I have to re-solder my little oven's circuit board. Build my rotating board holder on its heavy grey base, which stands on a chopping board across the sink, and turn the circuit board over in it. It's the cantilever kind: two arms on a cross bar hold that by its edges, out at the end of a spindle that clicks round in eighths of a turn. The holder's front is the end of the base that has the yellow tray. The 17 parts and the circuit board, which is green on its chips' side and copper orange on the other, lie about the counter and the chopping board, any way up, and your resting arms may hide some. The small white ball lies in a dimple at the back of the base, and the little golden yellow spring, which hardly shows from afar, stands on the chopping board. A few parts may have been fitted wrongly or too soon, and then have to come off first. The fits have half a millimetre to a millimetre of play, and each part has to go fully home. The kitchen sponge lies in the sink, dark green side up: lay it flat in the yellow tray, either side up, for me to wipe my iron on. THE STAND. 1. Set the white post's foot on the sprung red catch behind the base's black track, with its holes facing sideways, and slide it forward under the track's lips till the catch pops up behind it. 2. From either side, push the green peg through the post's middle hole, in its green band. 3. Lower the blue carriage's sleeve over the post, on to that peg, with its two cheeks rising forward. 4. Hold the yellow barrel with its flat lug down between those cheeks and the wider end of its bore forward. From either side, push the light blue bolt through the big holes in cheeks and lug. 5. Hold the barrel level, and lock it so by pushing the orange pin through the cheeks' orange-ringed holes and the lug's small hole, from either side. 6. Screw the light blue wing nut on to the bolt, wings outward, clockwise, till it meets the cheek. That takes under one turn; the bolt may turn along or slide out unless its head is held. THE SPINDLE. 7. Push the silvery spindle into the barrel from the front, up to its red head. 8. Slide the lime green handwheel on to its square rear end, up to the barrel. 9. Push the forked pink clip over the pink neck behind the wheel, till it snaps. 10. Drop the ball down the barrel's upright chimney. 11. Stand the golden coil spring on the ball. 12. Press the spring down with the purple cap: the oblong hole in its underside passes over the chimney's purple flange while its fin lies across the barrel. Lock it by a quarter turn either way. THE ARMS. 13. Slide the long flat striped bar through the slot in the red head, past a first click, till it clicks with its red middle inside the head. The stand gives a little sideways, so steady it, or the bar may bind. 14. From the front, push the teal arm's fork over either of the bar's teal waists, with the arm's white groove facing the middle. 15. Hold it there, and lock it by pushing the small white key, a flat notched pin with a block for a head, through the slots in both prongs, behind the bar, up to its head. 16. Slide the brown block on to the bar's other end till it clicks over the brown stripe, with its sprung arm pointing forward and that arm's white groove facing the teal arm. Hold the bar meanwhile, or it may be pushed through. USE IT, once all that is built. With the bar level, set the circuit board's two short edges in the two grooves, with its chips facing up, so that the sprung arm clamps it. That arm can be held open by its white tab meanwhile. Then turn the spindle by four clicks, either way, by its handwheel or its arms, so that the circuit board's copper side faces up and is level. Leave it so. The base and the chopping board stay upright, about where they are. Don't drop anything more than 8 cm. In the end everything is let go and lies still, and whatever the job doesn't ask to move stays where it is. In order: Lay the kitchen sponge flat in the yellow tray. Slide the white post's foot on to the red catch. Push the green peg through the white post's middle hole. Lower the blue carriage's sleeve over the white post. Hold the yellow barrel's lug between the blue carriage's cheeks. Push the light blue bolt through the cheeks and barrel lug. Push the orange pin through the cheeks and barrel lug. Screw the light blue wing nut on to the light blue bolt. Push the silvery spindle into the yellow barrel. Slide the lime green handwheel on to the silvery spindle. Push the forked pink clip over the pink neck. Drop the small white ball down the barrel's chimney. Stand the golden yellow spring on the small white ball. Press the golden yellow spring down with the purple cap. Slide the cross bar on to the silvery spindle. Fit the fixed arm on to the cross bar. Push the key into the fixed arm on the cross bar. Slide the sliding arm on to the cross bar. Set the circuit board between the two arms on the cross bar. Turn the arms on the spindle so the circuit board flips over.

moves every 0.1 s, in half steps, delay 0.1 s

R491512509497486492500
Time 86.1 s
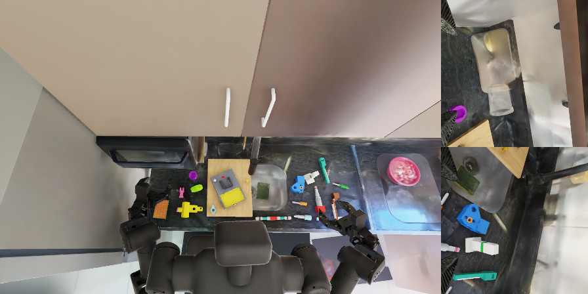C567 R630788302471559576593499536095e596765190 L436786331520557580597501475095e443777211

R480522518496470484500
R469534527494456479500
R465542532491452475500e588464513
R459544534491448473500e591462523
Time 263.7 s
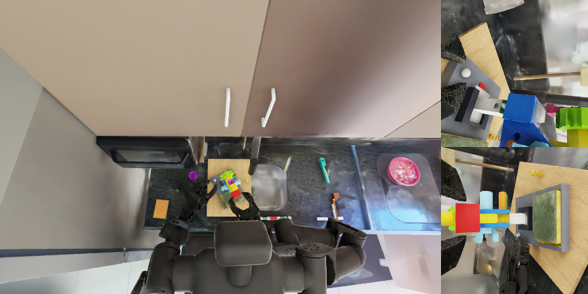C567 R525786311465554576409499459051e632752251 L500829337555534576581499442029e439775210

L509506513e490504521
L504502504
L500502500500502502471
L500502498498502502471
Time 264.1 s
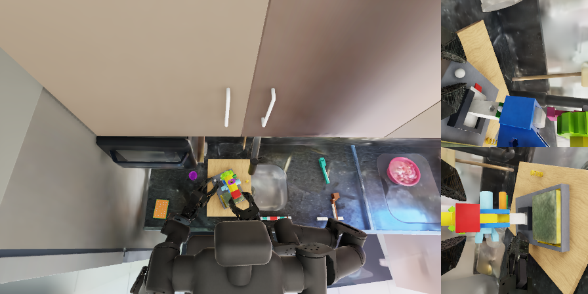C567 R525786311465554576409499459051e632752251 L501829339555534577581500442022e438776213

L500502498498500500479
L500504498500500500488
L500504498500500500488
L500502498498500500488
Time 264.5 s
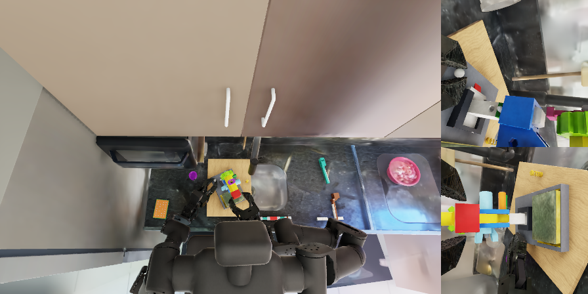C567 R525786311465555576409499459051e632752251 L501829339555534576581500442013e438776213

hold
hold
hold
hold
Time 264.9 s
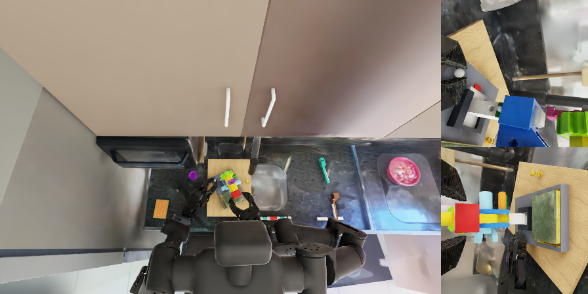C567 R525786311465555576409499459051e633751251 L501829339555534576581500442013e438776213

R505492489 L494482499
R512486479500498502500 L490460499
R521484468497494506500 L486426497
R530488461495494509500 L487404493502498498490
R548520479487500515500 L492386479499494492490
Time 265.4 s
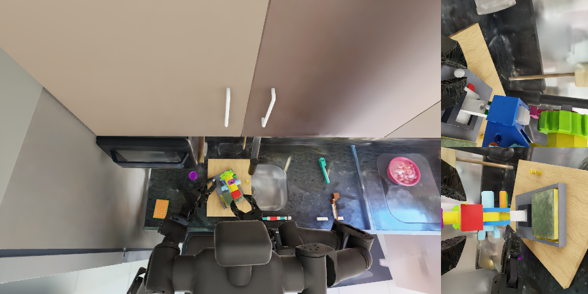C567 R527783307461554575410495457051e637746248 L500821337555536575581498442013e435774210

R556556494478506524500 L498374464499494486490
R571586511472510525495 L504370457504498480490
R572594513468510525495 L504372457510502477490
R576600520463512528493 L518376460517508474490
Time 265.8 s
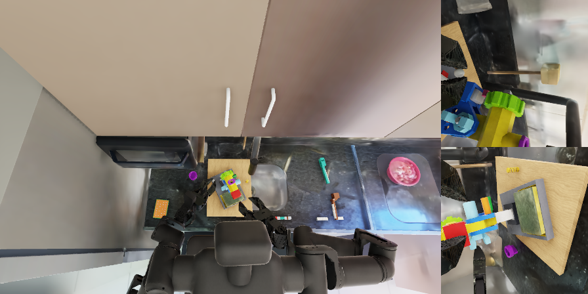C567 R538795307450557566413467463048e647729240 L500795329558528576581487443013e433768200

R577600526459514532495 L530374463523514474490
R574590537459518532494 L550394475524520481490
R566580540457520530495 L563408486525522491490
R547554544457522528494 L580424498523522506490
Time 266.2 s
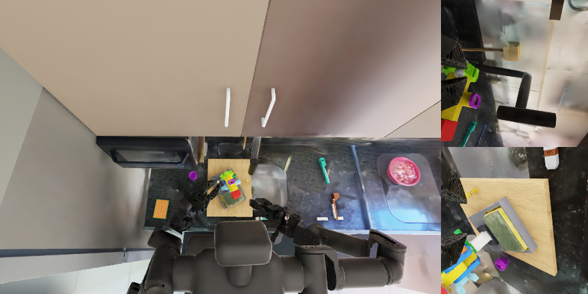C567 R551814311442563552423438489042e648724240 L509775323570508571571487431013e432766198

R531530547458524526495 L587434505522522514490
R509504547458526526494 L561468508515516511490
R501490548458528526495 L531500507509508505490
R492482545460528526495 L512522503
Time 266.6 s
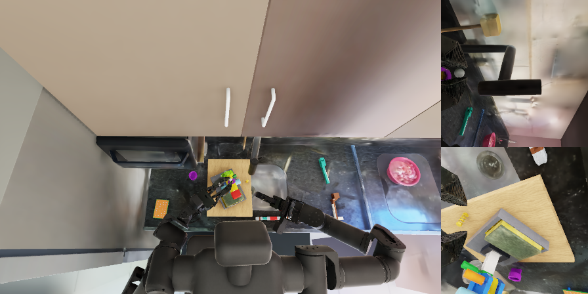C567 R554818318438567541438426526035e647726243 L521770324577508564564499423013e430770206

R492482539460528526500 L506518501
R489486533459526530500 L502508502
R493492531459526530500e487538507
R497500530459526530500e482542506 L502492500
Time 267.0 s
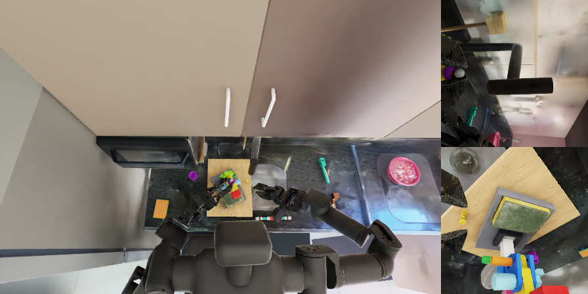C567 R553815325431565533462429559033e645731246 L521773324577508563564499423013e430770206

R496506522457526534500 L502492500
R500514520457524532500 L502494500
R504516522457524532500 L502494500
R504518522457522534500 L500496502
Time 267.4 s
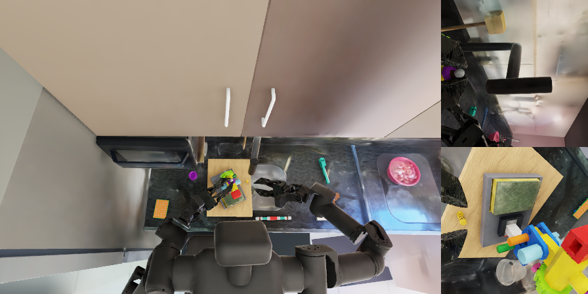C567 R552816328423557528487443581033e642738247 L522773324577508563564499423013e430770206

R506522521457522534500
R508528519457522534500
R508530517457520534500
R508532515459518532500
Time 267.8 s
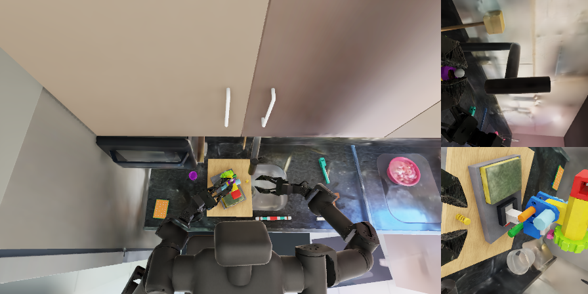C567 R554820332414544525512471595033e636747250 L522772324577507563564499423013e430770207

R505530514465516530500e458552502
R503520508476512521500e468538497
R502516504483508512500
R500508500492502505500
